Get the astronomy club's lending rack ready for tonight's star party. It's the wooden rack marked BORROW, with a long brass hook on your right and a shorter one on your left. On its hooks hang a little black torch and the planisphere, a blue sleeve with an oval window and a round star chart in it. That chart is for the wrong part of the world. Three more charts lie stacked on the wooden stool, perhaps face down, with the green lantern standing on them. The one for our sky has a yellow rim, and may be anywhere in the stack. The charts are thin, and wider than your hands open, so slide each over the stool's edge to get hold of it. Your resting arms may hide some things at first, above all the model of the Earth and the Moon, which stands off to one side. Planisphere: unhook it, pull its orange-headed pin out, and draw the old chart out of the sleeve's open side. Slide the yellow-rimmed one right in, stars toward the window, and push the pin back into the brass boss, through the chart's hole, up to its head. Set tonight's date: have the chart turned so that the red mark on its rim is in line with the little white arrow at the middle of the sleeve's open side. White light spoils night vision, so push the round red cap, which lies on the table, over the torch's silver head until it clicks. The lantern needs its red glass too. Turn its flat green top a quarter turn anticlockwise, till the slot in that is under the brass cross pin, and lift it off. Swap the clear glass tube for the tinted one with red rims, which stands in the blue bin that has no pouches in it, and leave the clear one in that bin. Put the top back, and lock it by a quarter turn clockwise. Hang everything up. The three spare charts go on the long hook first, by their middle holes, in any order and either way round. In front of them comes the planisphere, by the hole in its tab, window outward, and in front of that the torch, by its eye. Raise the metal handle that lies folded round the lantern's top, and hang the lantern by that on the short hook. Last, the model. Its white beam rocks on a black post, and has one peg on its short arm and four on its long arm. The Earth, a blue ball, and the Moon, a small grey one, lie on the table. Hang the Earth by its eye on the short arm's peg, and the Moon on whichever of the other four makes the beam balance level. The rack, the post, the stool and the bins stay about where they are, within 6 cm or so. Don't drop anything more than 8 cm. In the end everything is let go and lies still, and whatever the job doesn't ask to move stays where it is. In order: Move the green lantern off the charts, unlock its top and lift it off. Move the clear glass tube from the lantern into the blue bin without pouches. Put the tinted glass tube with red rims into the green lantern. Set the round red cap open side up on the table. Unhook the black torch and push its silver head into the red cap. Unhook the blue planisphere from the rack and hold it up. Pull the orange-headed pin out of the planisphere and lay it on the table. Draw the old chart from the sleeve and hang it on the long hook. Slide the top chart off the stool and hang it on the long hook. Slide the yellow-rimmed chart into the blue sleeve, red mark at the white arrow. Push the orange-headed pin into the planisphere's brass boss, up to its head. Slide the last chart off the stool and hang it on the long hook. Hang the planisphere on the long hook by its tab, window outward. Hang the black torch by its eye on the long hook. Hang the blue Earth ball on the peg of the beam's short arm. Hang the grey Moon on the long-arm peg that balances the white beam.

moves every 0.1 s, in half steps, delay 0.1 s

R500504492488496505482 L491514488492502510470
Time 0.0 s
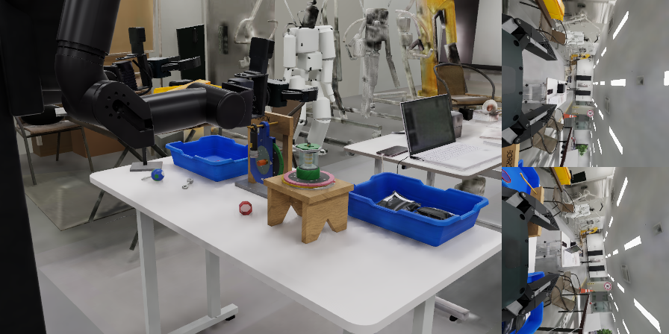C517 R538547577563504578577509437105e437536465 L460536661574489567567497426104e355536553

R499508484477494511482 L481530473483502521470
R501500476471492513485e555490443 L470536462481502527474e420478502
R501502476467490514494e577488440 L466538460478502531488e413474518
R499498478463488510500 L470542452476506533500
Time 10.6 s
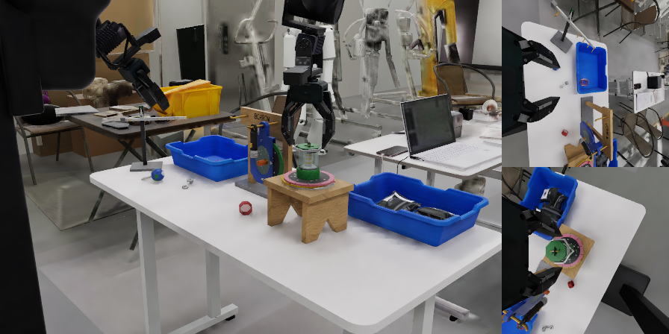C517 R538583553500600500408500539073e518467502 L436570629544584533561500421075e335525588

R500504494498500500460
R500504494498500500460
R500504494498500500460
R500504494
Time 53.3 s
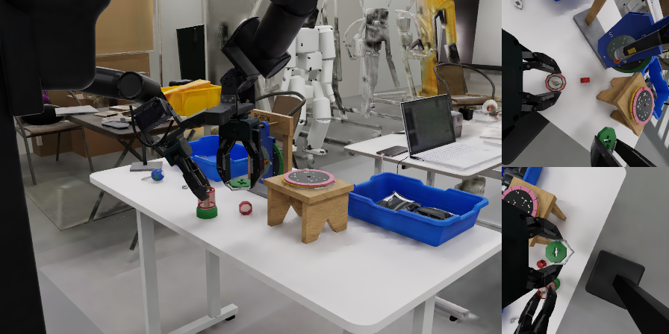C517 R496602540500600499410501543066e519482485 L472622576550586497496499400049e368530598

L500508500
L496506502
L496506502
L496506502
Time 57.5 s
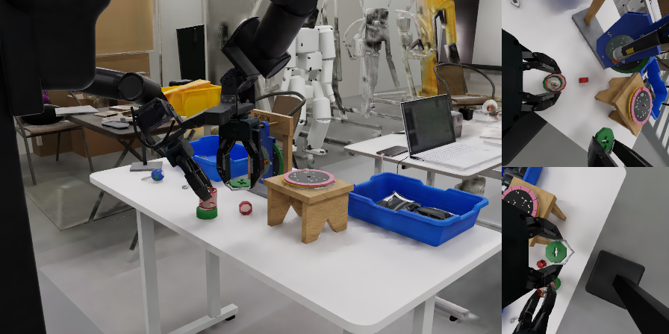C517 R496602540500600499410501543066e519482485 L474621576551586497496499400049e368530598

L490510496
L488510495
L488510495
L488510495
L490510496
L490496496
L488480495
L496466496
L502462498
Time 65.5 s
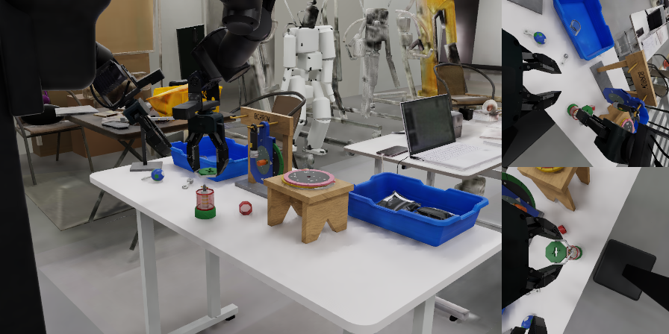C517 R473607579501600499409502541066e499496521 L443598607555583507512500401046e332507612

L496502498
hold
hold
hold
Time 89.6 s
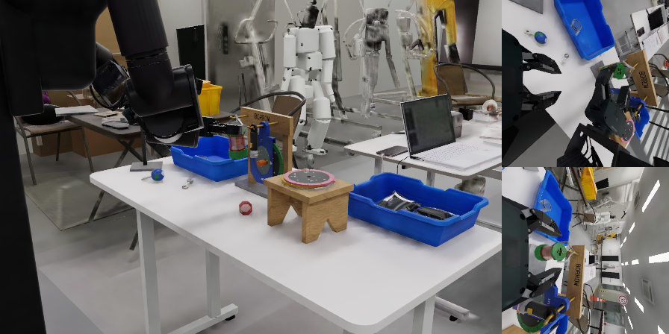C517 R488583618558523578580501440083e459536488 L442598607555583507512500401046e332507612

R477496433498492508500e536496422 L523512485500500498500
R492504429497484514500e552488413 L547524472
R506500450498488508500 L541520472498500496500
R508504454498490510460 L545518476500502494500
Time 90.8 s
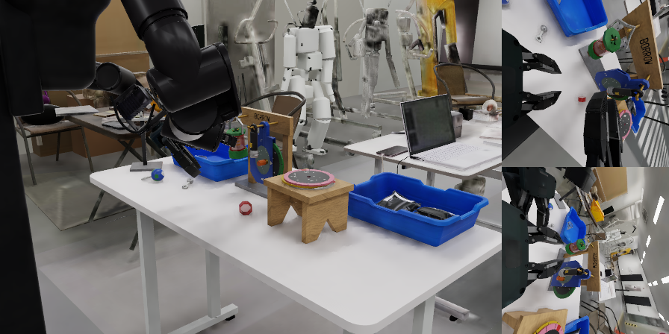C517 R486585587528539588590520462041e478525452 L466610593561579505509500400046e350526601

R512502453497486512500 L553524473500502496500
R523504439495486514500 L564526459498502494500
R518500461498492508500 L539520476
R518502461498492508500 L541518474500502496500
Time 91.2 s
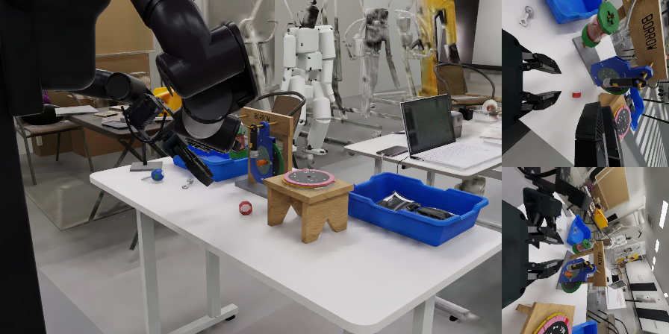C517 R487586578516543589591528470041e484518445 L475615587563578505508499400046e359530597

R512502453497486514500 L551524473
R523504439495486512500 L562528457498504496500
R518502461498492506500e509472476 L541518474
R516502457498490510500 L537518480500502496500e531512472
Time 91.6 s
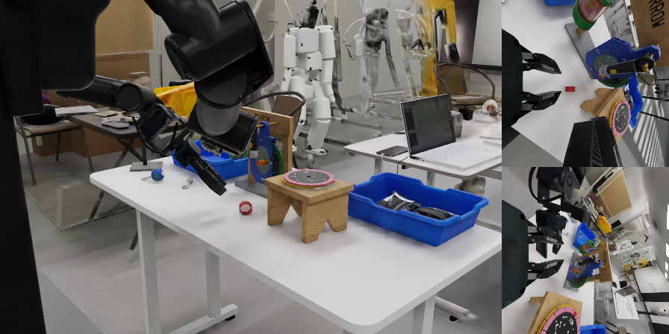C517 R489587569504546589591536477041e488510439 L484620581565576504507499400046e367533592

R513506439497484518500 L545522476e542512466
R525508439495486512500 L544518470498500496500
R525510439493486512500 L523508487
R519508433495482516500 L506502496
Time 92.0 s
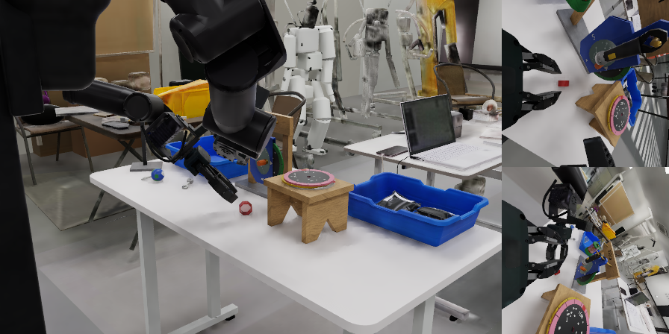C517 R490588558489547588588546487041e491503435 L491623577566575504506499400046e373535587

R527508441495486512500 L504498498
R527508445495486512500 L504498498
R521504449497486514500 L504498498
R526506451496488510500 L504498498
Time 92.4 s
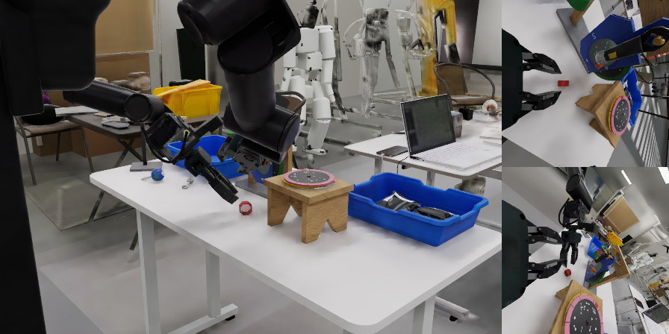C517 R491589546472547584583556496041e494498433 L492624577567575504506499400046e374535587

R520504465496492506500 L504498498
R517502473498494504500 Le505496512
R513500477500494506500 Le505496512
R513502481498494504500 L498502504
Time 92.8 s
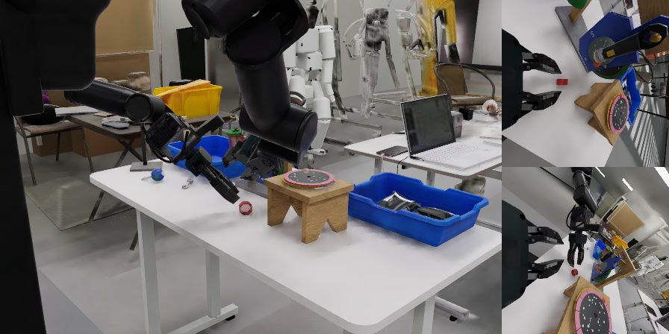C517 R493590538464546581579561500041e495495433 L492623576567574503506499400046e374535587

R513502487498496502500 L496502504
R511500489500496502500 L496502502
R509502486500496504500
R509502486
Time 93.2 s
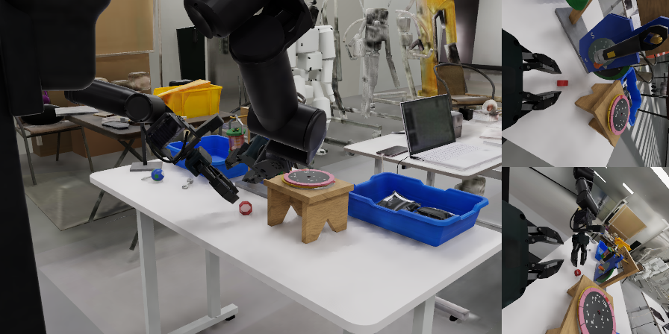C517 R495590535459546579577564503041e496495433 L492623577567574504506499400046e374534588

R507502488500498502500
R504500492
R506502498
R504500502
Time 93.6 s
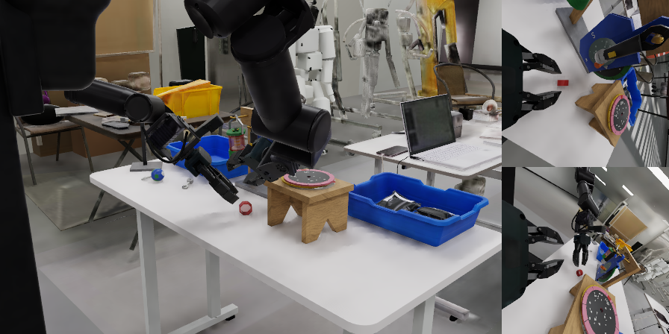C517 R495590533457545578576565504041e496495433 L492623577567574503506499400046e375534588

hold
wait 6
L512512499
L520522499500498502500
L522524497
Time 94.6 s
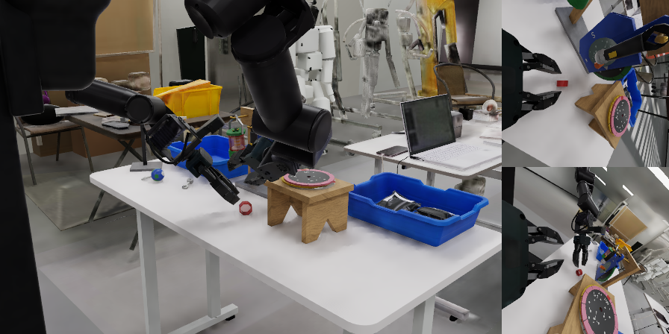C517 R496590533458545579576565504041e496495434 L493625578567575504507499400046e376534588

L516514497500498500500
L512514499
L512512499
L512512499500498500500
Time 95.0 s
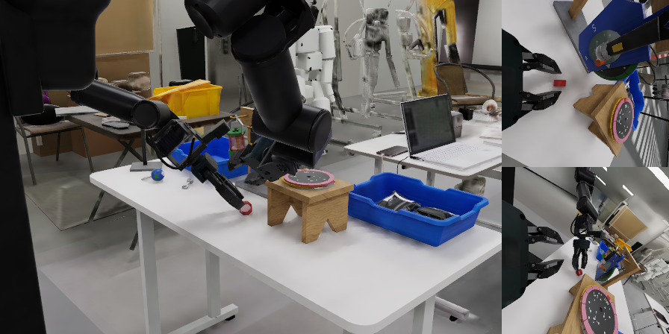C517 R496590533458545579576565504041e496495434 L496628578566575505508500400046e381535585

L512510497
L512512497e524494503
L512510501e524494507
L508506502
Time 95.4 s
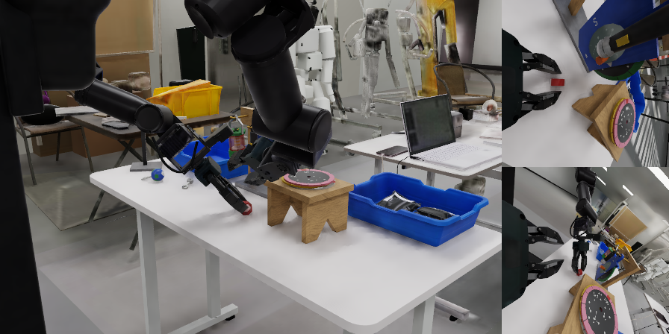C517 R496590533458545579576565504041e496495434 L498630577566575505509499400046e384534584

L504502496500500500460
L502500494500500500460
L502500494500500500464
L500502496500500500482
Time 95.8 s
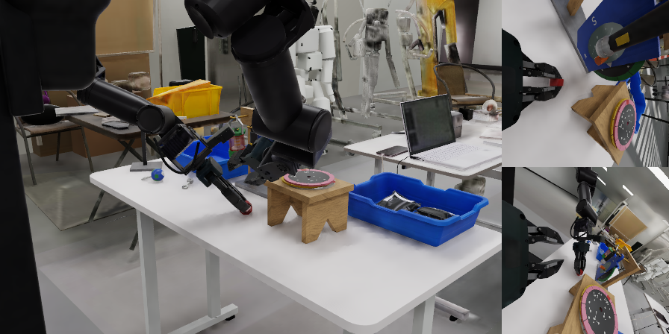C517 R496590533458545579576565504041e496495434 L499631578566575506509500400018e385534585

L500502496500500502482
L500502498500500502482
hold
hold
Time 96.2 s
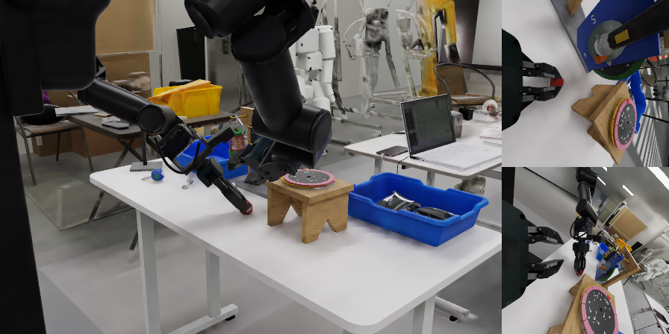C517 R496590533458545579576565504041e496495434 L499631577566575506509500400018e385534585

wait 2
L482482497
L464462496
L462458498494496498490
L468464498488494497490
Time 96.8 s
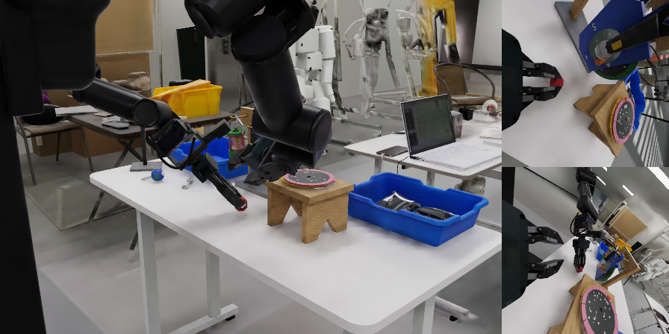C517 R496590533458545579576565504041e496495434 L495627577565575506509499400018e380534587

L480480501480486499490
L488490503474480501490
L492496504470476500490
L494496504470476500490
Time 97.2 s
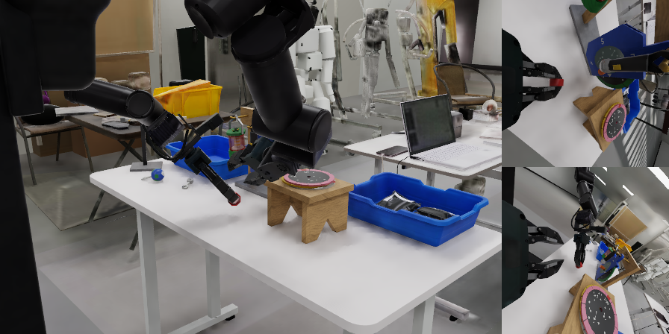C517 R496590533458545578576565504041e496495434 L491623576565576500520483403018e374535588

L494496504470476500490
L494496502470478500490
L494498502470478500490
L494498502470476502490
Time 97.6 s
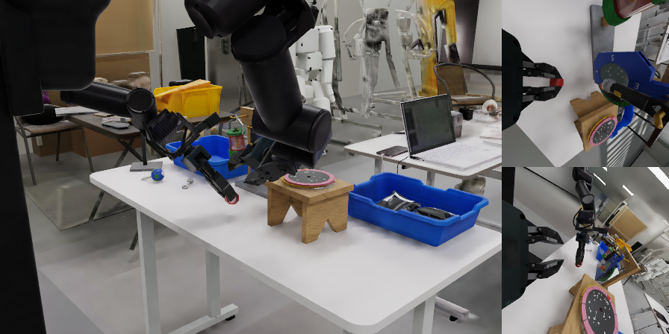C517 R496590533458545578576565504041e496495434 L489623576565576494535463414018e371535586

L492498502468476502490e490500498
L492498504470476500490e490500501
L489500511472478501490
L490500507470478502490
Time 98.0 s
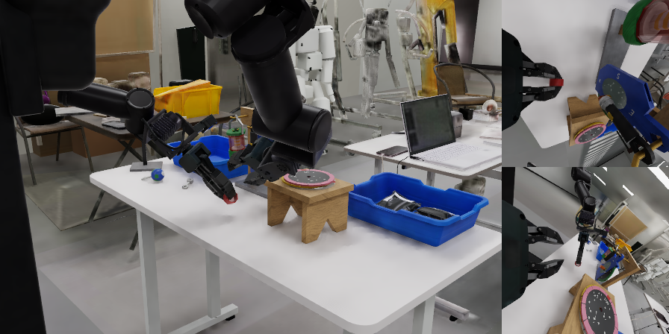C517 R496590533458545578576565504041e496495434 L488622575566574487548445432018e369536584

L490500507470476502490
L492500504470476502490
L492500504470476502490
L492500504470476502490
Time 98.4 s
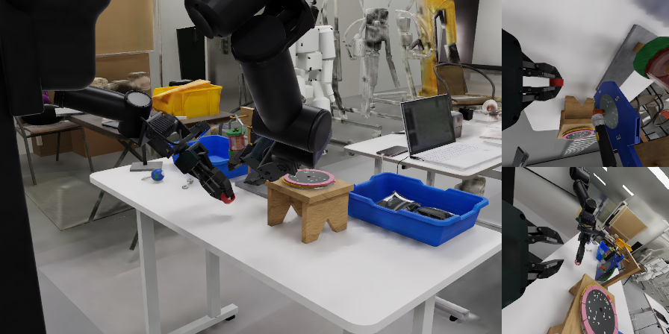C517 R496590533458545578576565504041e496495434 L487622575568571481558433454018e368536582

L492506504472478503490
L490514503472480503490e498500500
L494520502484486501490e504498508
L496528506
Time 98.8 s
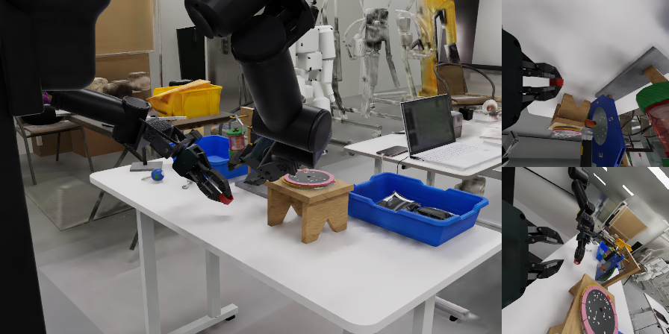C517 R496590533458545578576565504041e496495434 L485623575570568477564426478018e367537580

L500522500
L502516504500500500490
L504512502
L502510502
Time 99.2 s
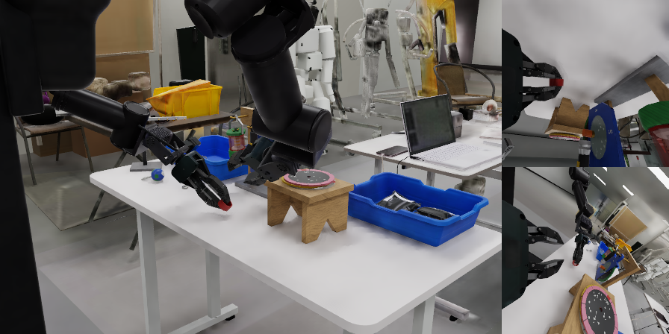C517 R496590533458545578576565504041e496495434 L485628576570568477565426480018e369537581

L502510500
L504512500
L504510500e509496516
L504504500500500500514e505496516
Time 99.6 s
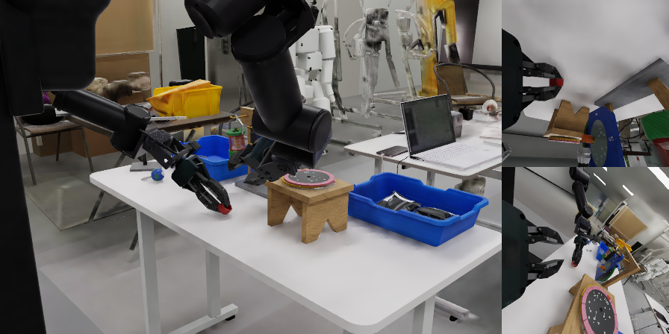C517 R496590533458545578576565504041e496495434 L485630575570567477565426480018e371536581

L500502504502502500508
L500500504500500500507
hold
L500498504
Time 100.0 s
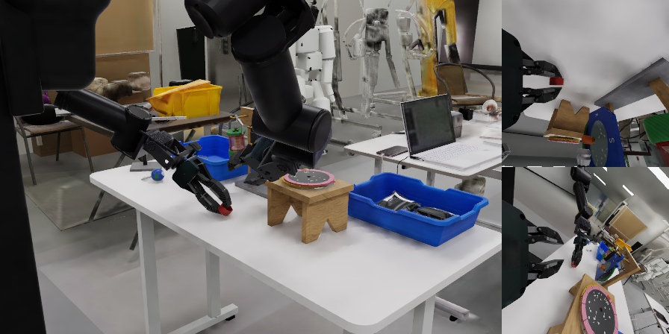C517 R496590533458545578576565504041e496495434 L485630575570567477564426480025e371536583

hold
hold
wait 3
L488498503
L476496509
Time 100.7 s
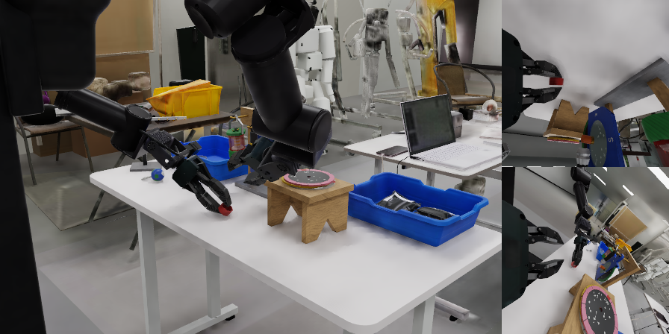C517 R496590533458545578576565504041e496495434 L485630576570567477564426480025e371536583

L465496510
L466494508
L470476506
L472460507
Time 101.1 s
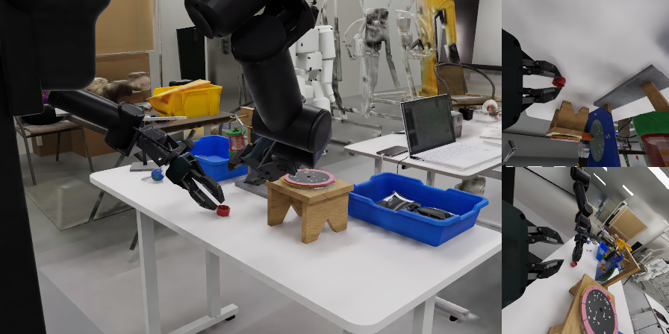C517 R496590533458545578576565504041e496495434 L479628578570568477565426480025e364535585

L484438509512500501500
L492424510522502501500
L512428503528504499518
L522446507534504502518
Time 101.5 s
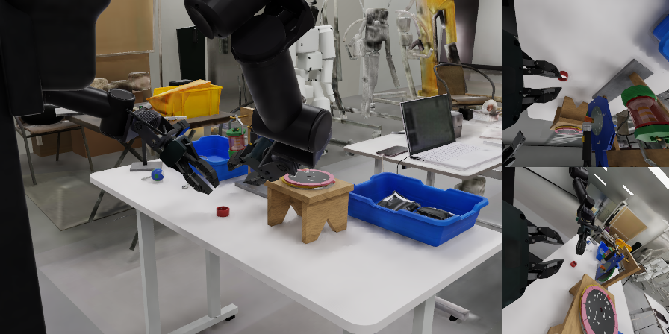C517 R496590533458545578576565504041e496495434 L477616580569571484565430471027e356534585

L530452502536504502514
L532452496536504502506
L534452496536504502500
L536450498536504502500
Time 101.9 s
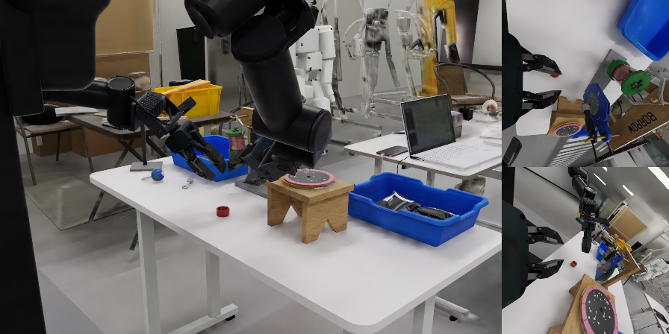C517 R496590533458545578576565504041e496495434 L481607583566575503567443452043e356535583

L536450500534506502500
L536452500534506502500
L536452502536504502500
L536452498536504502500
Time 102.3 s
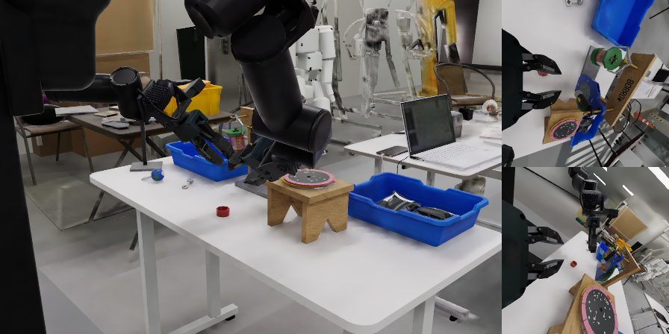C517 R496590533458545578576565504041e496495434 L487598585564574521567460437043e362536582

L536452498536506502500
L536452500536506502500
L536452500536504504500
L534454500538504504500
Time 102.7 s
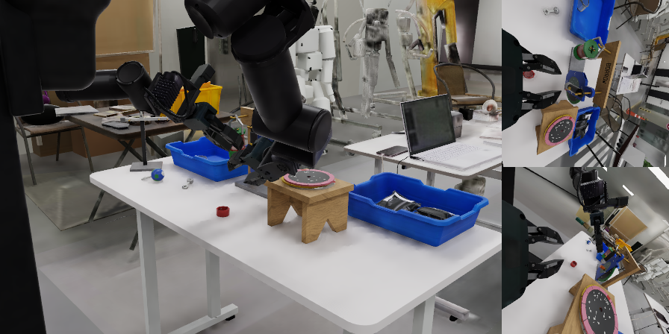C517 R496590533458545578576565504041e496495434 L493589586563567539565481427043e369536582

L534458500534506502500
L530464500530506502500e543494514
L518478499516502501500e529494513
L510490497
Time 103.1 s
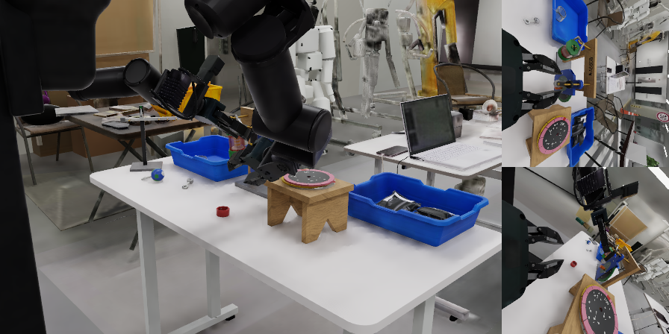C517 R496590533458545578576565504041e496495434 L499581587563559551564499423043e377536583

hold
hold
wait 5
L510510508
L519518515
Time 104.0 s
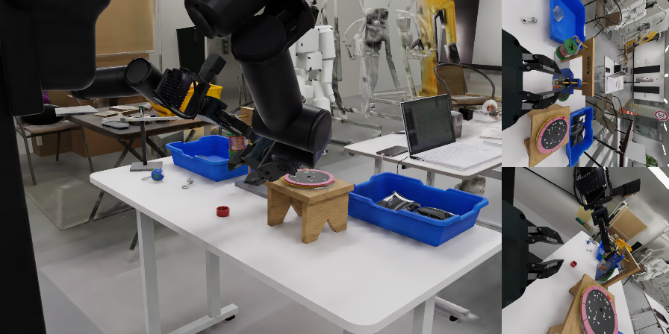C517 R496590533458545578576565504041e496495434 L500581587563558551563500423043e379536583

L519518519
L511506515
L509504512
L511506511e515492517
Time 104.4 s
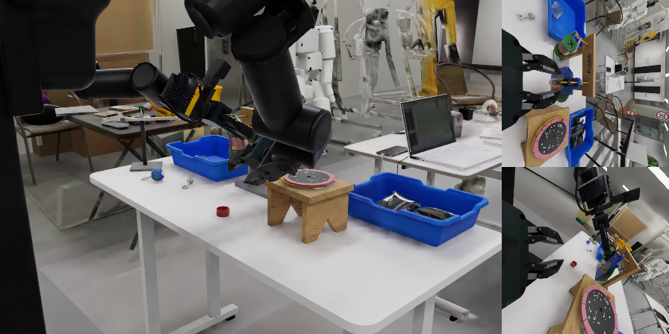C517 R496590533458545578576565504041e496495434 L503584589563558551563500423043e381535583

L511508513e517492519
L509508514
L505510510
L508508508
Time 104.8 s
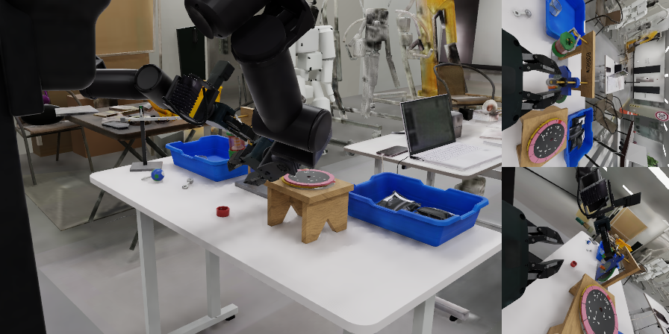C517 R496590533458545578576565504041e496495434 L505585591563558552564500423043e384534585

L510506506
L506502506502500500460
L502500504502500500460e505496510
L502500502502500500466e505496510
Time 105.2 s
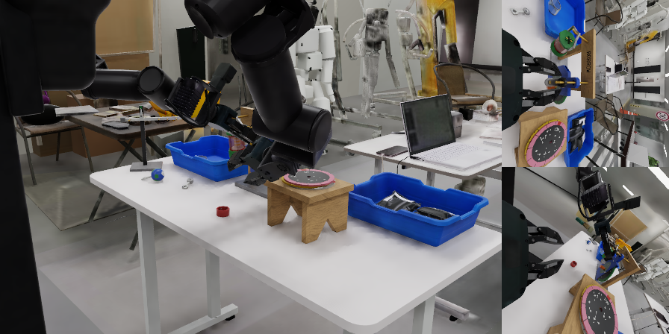C517 R496590533458545578576565504041e496495434 L506587592563558552564500423027e385534586

L500500504502500500481
L498502502500500500481
L498502502500500500481
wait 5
L494496498
L488494493
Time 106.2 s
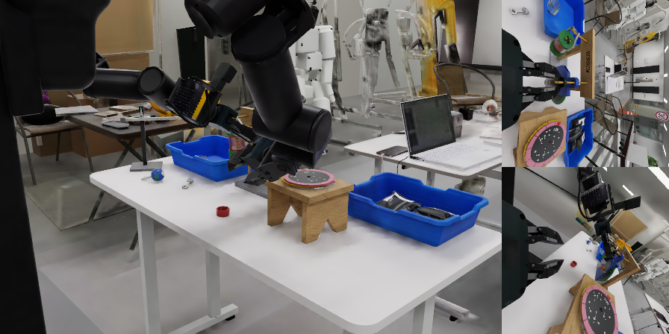C517 R496590533458545578576565504041e496495434 L506586592563557552564500423020e385534587

L483492485
L477494479
L475496477
L473496479
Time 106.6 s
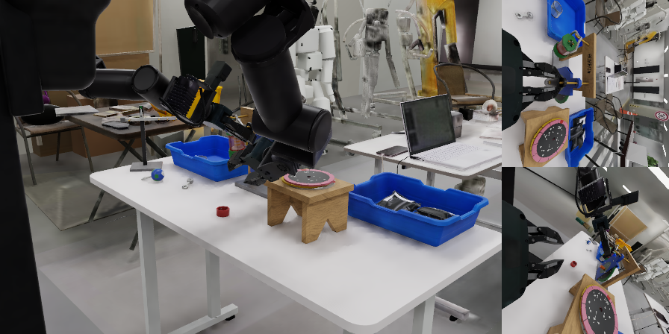C517 R496590533458545578576565504041e496495434 L502585589563558552564500423020e382534587

L475498477e486500505
L477500479e488500505
L483506483
L485510487500504500490
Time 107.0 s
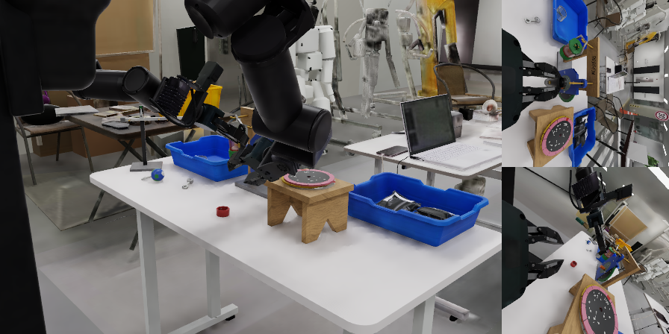C517 R496590533458545578576565504041e496495434 L498585585563558552564500423020e379534587

L477534483500510500490
L471550481500514500490
L461566478500516502490
L461566480500516502490
